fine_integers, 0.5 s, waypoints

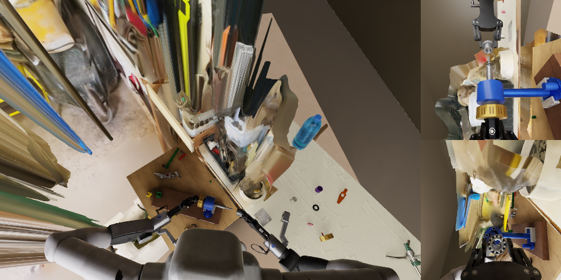R 264 -131 101, 67 74 -1, 1 -3 -100, 36. L 318 85 98, 59 -81 -1, -1 0 -100, 24. Camera 37 12 1202, 47 2 -88, 5 -100 1
26357,-13085,10060,-15184,5560,-5954,3568,31805,8477,9834,-6151,18712,-18612,2398

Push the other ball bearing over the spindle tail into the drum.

26824,-12165,10199,-15030,5835,-5882,0,31811,8500,9831,-6153,18712,-18631,0
